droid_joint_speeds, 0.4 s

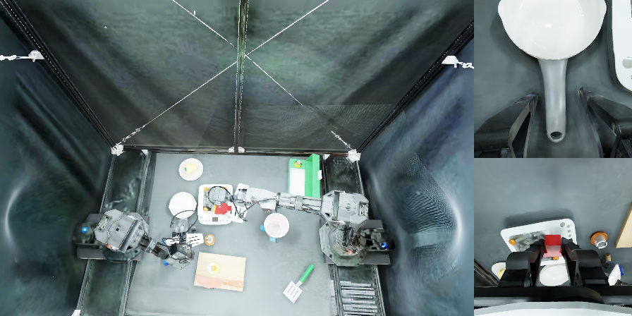R joints -14 17 2 1 56 -3, 108 -2 122, 6 25 -97, -98 18 -1, 22. L joints -21 19 41 42 66 -153, 45 214 15, 71 13 -69, 19 -98 1, 44. Camera -206 16 1263, 43 -2 -90, 2 -100 3

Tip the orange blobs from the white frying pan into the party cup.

[0.00, 0.00, 0.01, -0.01, 0.00, 0.01, 1.00, 0.00, 0.00, 0.00, 0.00, 0.00, 0.00, 0.35]
